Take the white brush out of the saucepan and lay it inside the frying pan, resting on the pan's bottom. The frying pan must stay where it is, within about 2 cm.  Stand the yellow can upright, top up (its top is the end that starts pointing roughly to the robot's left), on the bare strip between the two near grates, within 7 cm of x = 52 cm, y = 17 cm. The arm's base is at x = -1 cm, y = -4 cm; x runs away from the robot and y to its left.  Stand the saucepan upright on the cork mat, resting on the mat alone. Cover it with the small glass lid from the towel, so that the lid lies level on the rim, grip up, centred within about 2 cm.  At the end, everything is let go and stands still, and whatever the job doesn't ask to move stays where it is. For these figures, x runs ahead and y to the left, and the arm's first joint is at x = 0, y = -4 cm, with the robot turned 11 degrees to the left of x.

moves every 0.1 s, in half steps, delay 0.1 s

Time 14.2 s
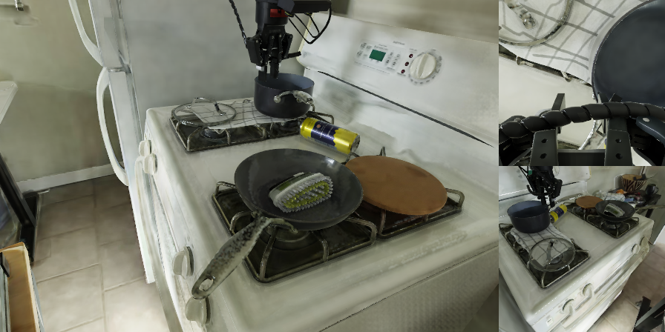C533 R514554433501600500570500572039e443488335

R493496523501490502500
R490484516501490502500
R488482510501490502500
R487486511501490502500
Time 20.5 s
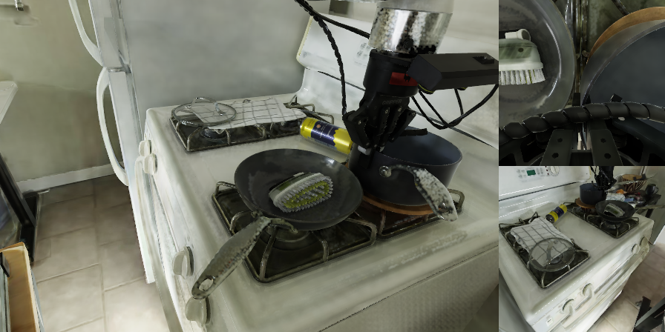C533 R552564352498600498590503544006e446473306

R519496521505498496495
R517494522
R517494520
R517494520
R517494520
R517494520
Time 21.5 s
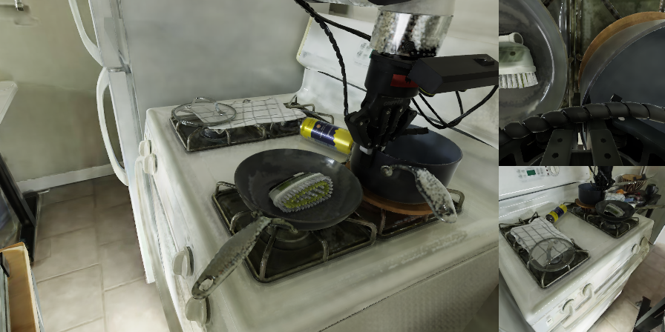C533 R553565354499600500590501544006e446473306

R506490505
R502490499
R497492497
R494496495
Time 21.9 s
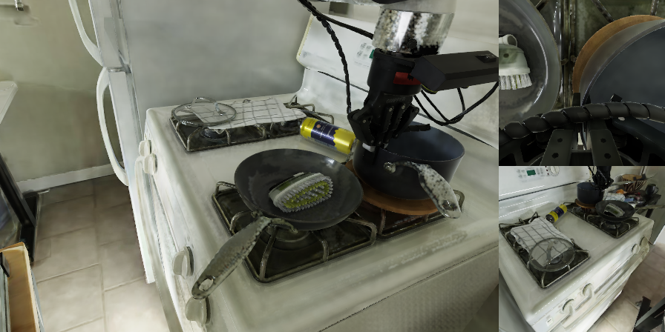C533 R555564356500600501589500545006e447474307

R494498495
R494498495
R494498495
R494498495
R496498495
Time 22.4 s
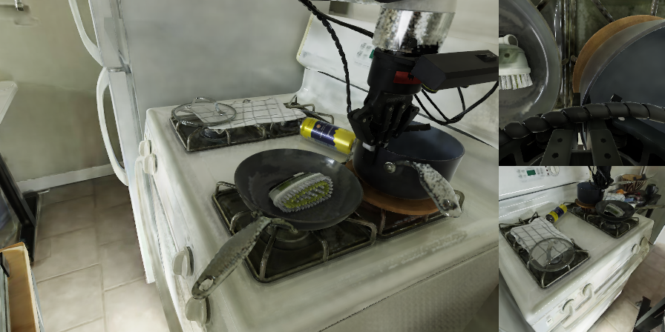C533 R555564355500600501589500545006e447474307

R497498497
R497496497
R497496497
R497496497
R499498496
R499498498
hold
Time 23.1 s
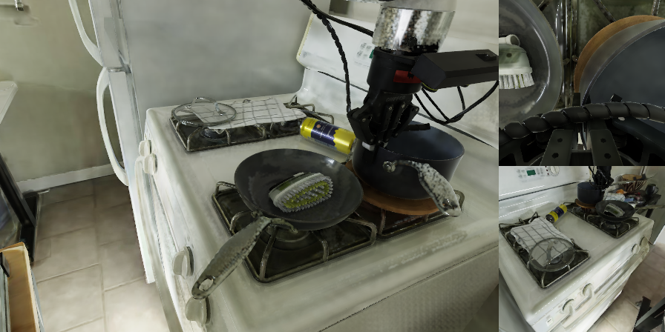C533 R554563355499600501589500545006e447474307

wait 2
R499508498
R499512498
R499512498497500499525
R499510498497500499525
R499510498499500498523
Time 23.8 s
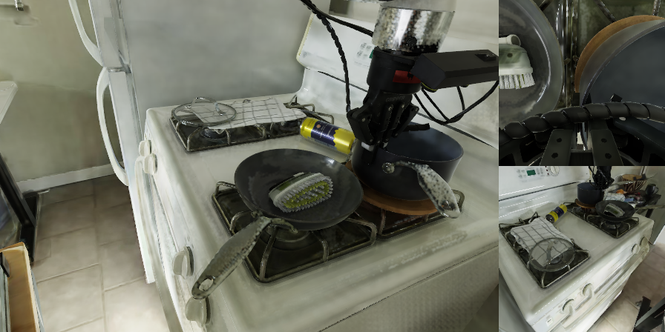C533 R554563355499600501589500545012e447474307

R499516498498500501514
R499506498498500501505
R497492497
R497450499
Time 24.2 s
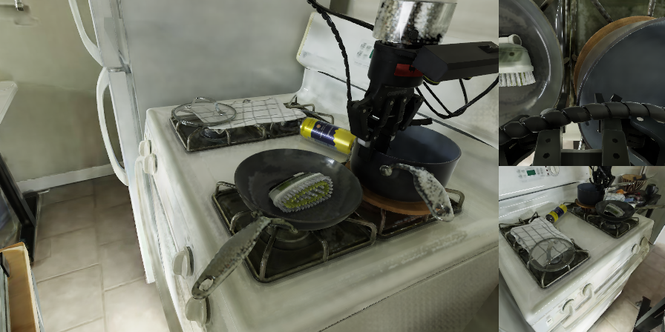C533 R555561355501600501589499545031e446473306

R497410499
R485390511496498501500
R472390526496494501500
R446428555494486500500
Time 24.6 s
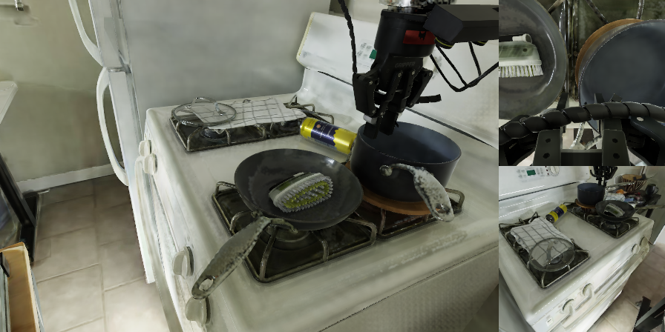C533 R554549355501600501589499545031e444471306

R426468578493480498500
R401502605490474495504
R380524618488472495500
R367530624489470493506
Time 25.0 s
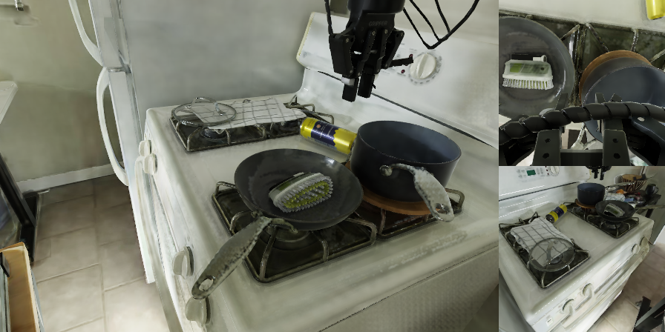C533 R544540368503600498584498555034e438469307

R366530626491468490500
R367528624492468488505
R370528621492468488500
R372528620492468488500
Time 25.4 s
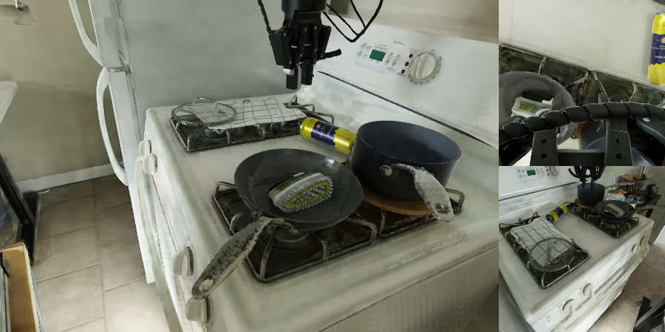C533 R521543391508600494571499571041e430466311

R375528621492468488500
R375528623492468488505
R378528625492468488505
R381528628492470488505
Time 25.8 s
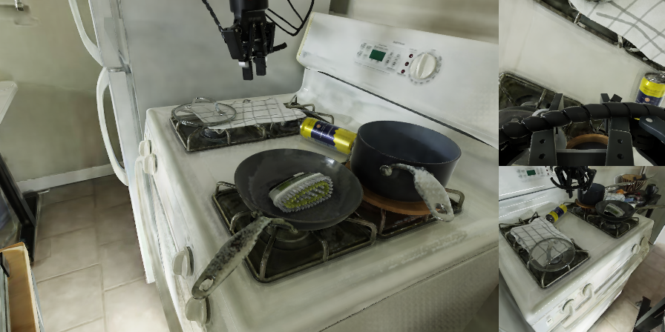C533 R503545407514599491559499581044e426466315

R386532630493470490500
R399540626493470492500
R410548621493470492500
R435572598494480495500
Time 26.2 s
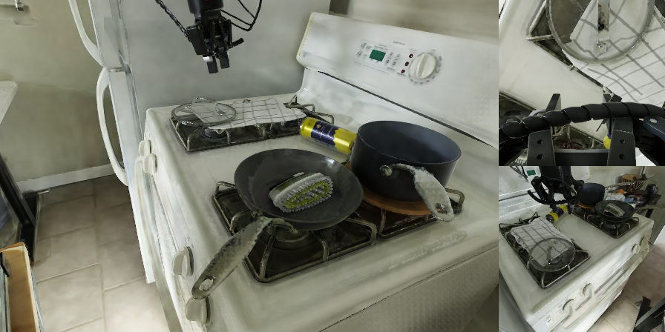C533 R483547425522597491543499590048e423467320

R452592580495488497500
R478590557
R496580541
R505554530
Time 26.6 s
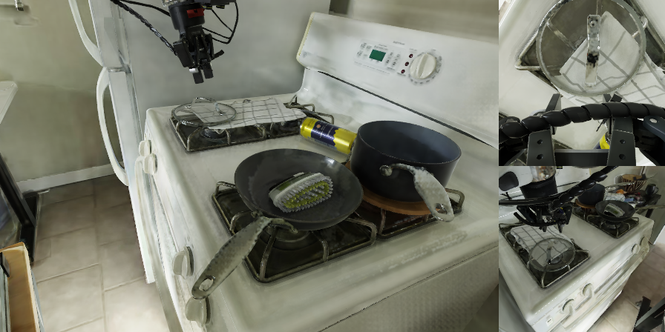C533 R475557433524596489536501593048e423471327

R507530523
R506516519
R506510519
R504512518
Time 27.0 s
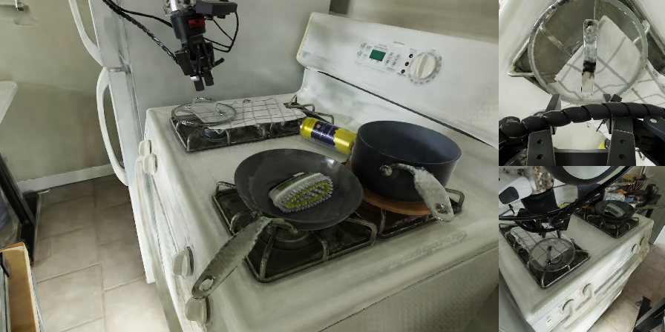C533 R475561435524596489535502594048e425473329

R503514516
R502514514
R502512512
R501508508
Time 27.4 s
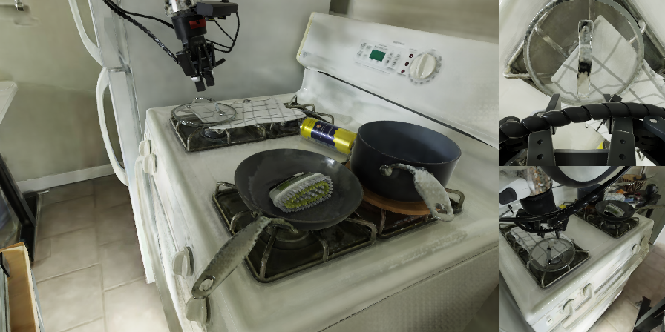C533 R475562436524596490536501593048e425473330

R499502504
hold
R498496501
R497496499
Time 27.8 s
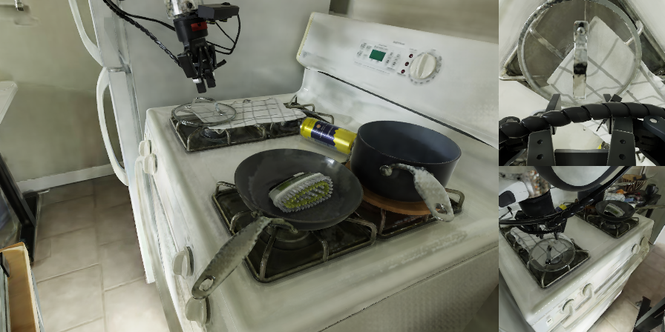C533 R476563437524597490536500593048e426474331

hold
R499500496
R499500496
R499500496
R499500496
R499500496
R499514496
R499528496
R496546495
R497562497
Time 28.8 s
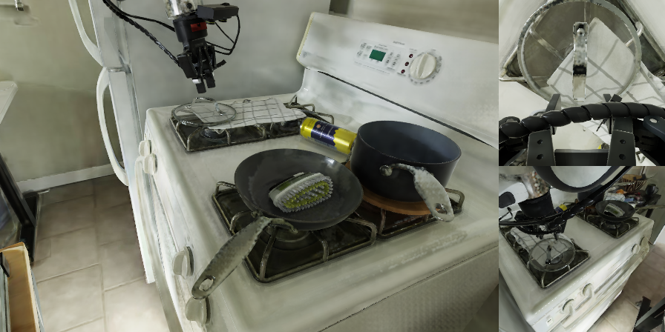C533 R476564437524597490536501593048e426474331

R497556499
R500546500
R502526499
R504512499
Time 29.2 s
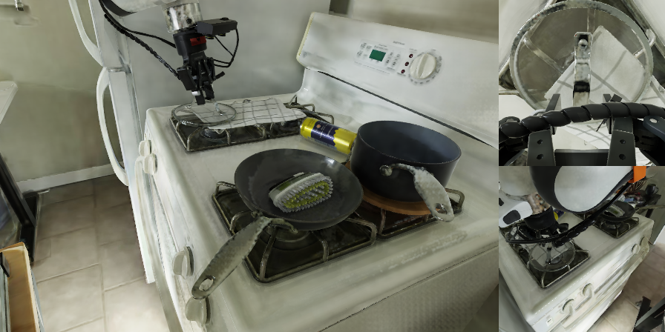C533 R475571437524597489536502593048e427476332

R504506499504500499460
R504504499504500499460
R503506497502500499460
R505504494502500499466
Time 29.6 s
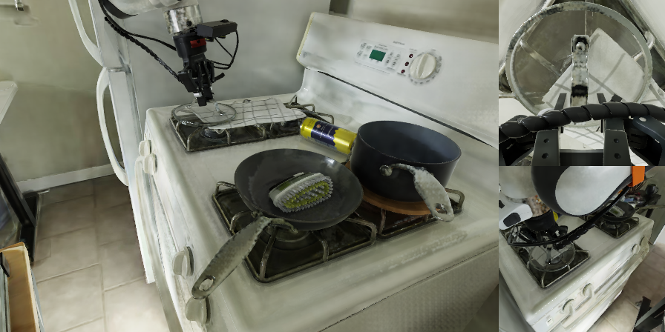C533 R475572437524597490536501593025e427476332

R505502494500500500476
R503500497502500499484
R503498497500500500484
R501500496500500500484
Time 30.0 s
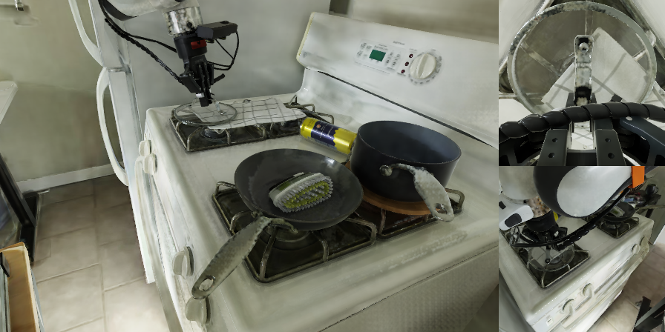C533 R475573437524597490536500593017e427476332

R501480496
R499460498
R508418491
R512378486
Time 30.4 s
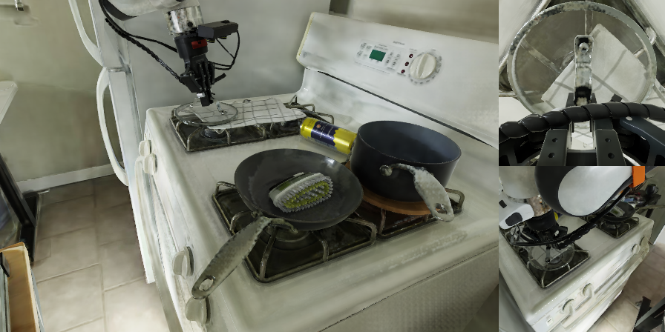C533 R476572437524596491537500593017e427475331

R536344468
R554324451
R585340429498494507490
R606364412498492507490
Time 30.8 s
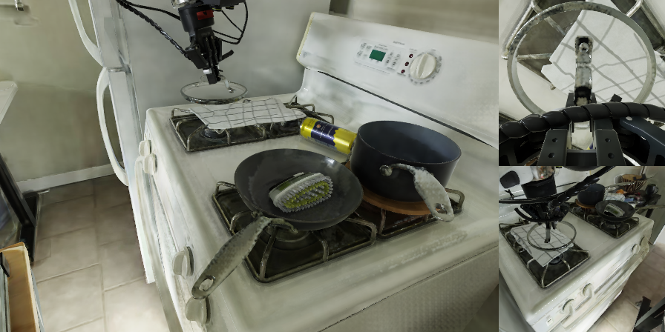C533 R483553432527596491538498593017e425471326

R625406398496490508490
R633440391496486508490
R635466388497484509490
R635480388499484509490
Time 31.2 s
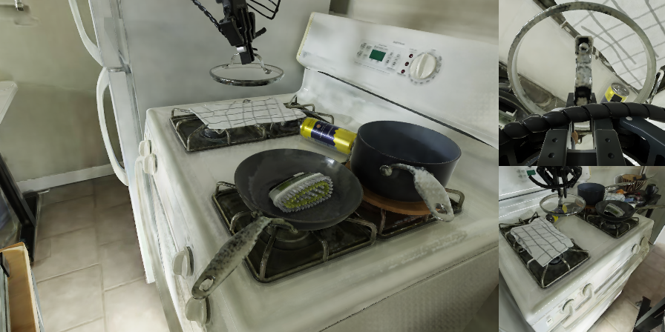C533 R505540416527596491536499593017e426467318

R634484393500482506490
R633484397502482506490
R632482400502482506490
R634480401504482505490
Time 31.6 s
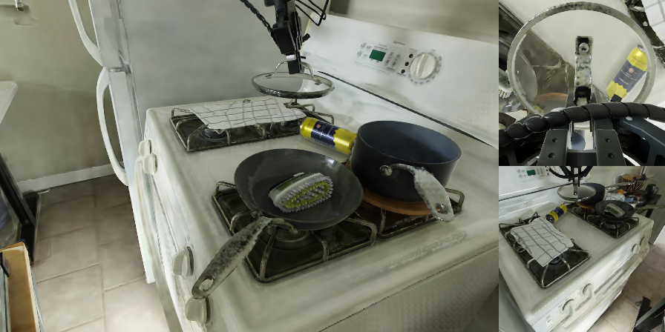C533 R528539397526596490532501595017e431467313

R638480406504480505490
R644480410504480505490
R647482420504480505490
R649484428504482505490
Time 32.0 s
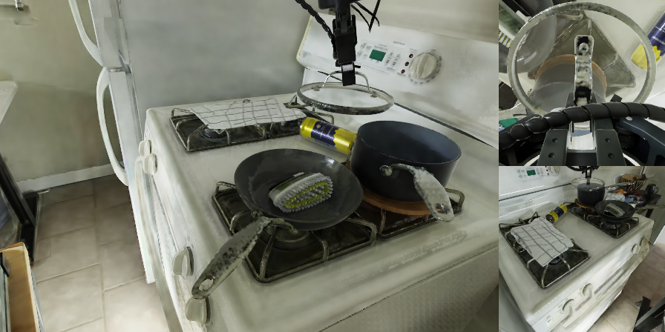C533 R549538377527596491526502596017e436468309

R632496448506482505490
R616504463506484505490
R582524489506486505490
R557538507506488505490
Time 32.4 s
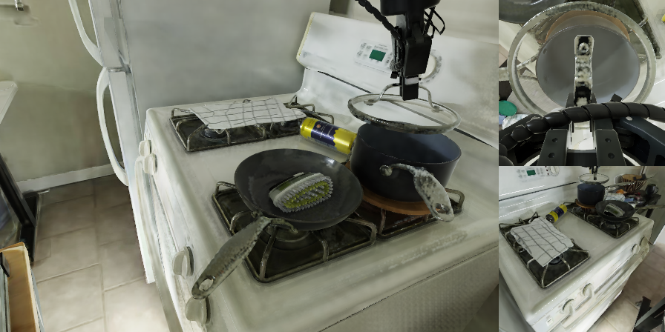C533 R567539362527596492522502597017e445473308

R533540523506490505490
R517536528505490503490
R511524528505492503490
R508516525505492503490
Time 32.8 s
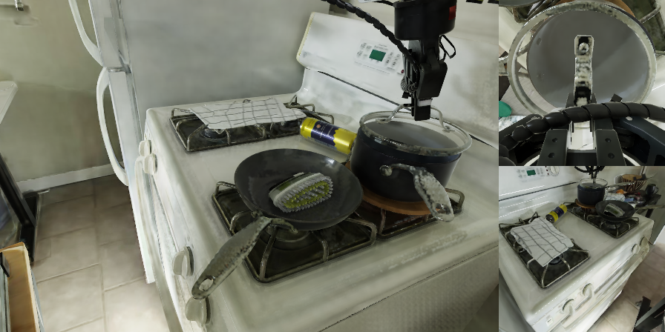C533 R572546361526596493521502598017e449476308

R503510522503492503490
R502506520503492503490
R502502518503494503490
R502498518505494503490
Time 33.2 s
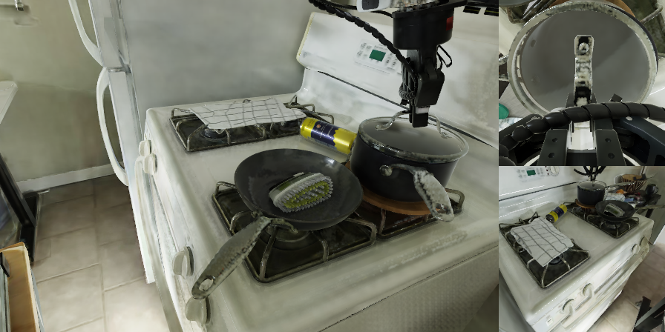C533 R573549362526596493520502598017e450477309

R502494518505494503490
R502494518505494503490
R502494518505494503490
R502494518505494503490
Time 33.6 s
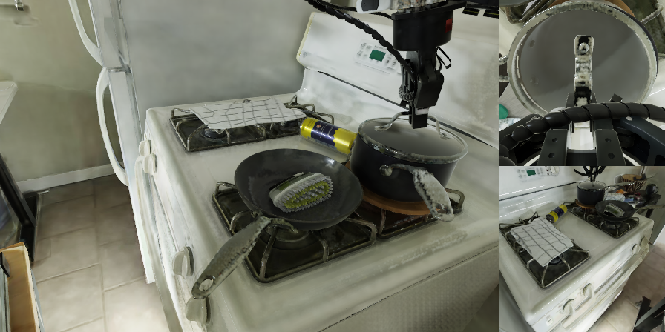C533 R573549362526596493520502598017e450477309

R503494516503494501490
R504494513
R504494511
R503496510
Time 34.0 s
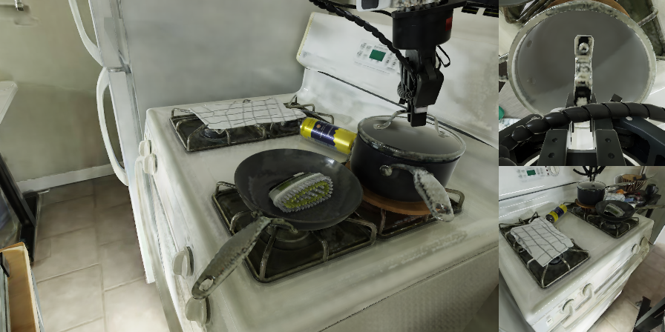C533 R573549363526597495518500598017e450477309

R502500506
hold
hold
hold
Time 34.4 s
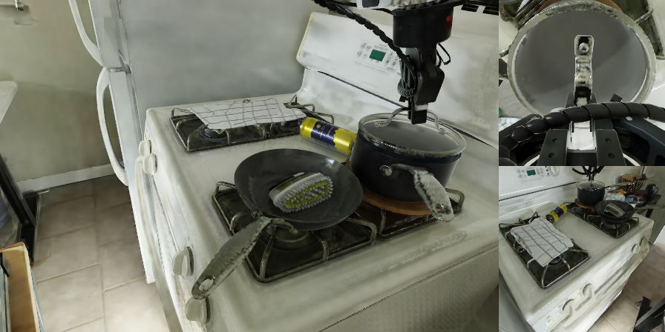C533 R573548364526596496517500599017e451477309

R497498497
R497498497
R497498497
R497498497
